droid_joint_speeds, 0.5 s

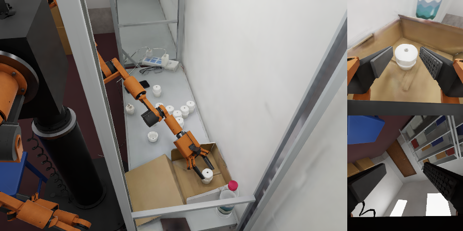R joints 73 -95 -68 -73 6 142 34, -199 -212 80, -90 44 -5, -40 -76 51, 73. L joints -116 -115 151 -37 1 16 -15, 586 -215 65, 47 -67 -57, -82 -57 0, 55. Camera 331 -744 1008, 13 68 -72, 98 -18 1

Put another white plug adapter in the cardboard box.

[0.00, 0.00, 0.00, 0.00, 0.00, 0.00, 0.00, 0.00, 0.14, 0.38, 0.01, -1.11, -0.09, 0.73, 0.06, 0.24]
